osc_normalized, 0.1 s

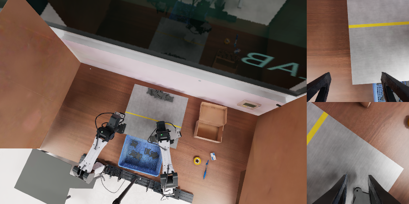R 360 -158 157, 17 -36 -92, -80 -60 9, 30. L 336 208 231, 40 -1 -92, -3 -100 0, 70. Camera 228 -86 1475, 25 10 -96, 31 -95 -1

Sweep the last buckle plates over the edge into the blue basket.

[0.002, 0.001, -0.046, 0.000, 0.000, 0.000, 0.38, 0.000, 0.000, 0.000, 0.000, 0.000, 0.000, -0.50]
